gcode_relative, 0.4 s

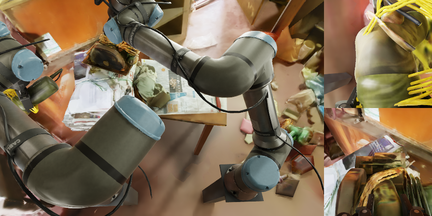R 641 278 333, 21 52 -83, 92 -39 0, 38. L 273 564 299, -17 25 -95, 82 57 0, 77. Camera -124 36 931, 49 0 -87, -3 -100 -2

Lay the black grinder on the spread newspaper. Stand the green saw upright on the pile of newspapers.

T1 G91 G1 X0.2 Y23.3 Z-0.6 A0.0 B-0.3 C1.6 S0.2
T2 G91 G1 X0.1 Y0.0 Z0.5 A0.0 B0.0 C0.0 S36.4
